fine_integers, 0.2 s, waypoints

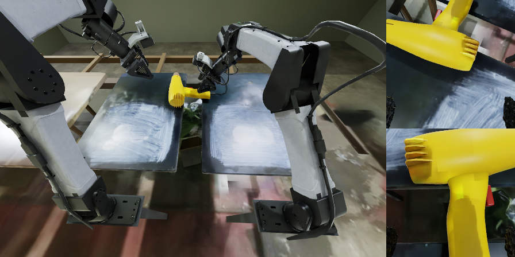R 486 -5 98, 2 66 -75, 100 -3 0, 94. L 445 200 189, 22 -51 -83, -92 -40 0, 93. Camera -19 4 453, 58 3 -81, 3 -100 -2
48565,-545,9751,-18337,-17732,-6986,9400,44509,20028,18856,22842,-14958,6999,9312

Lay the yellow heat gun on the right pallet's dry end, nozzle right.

48746,-340,9654,-18417,-17689,-7069,9400,44461,20353,18507,22874,-14618,7037,9392
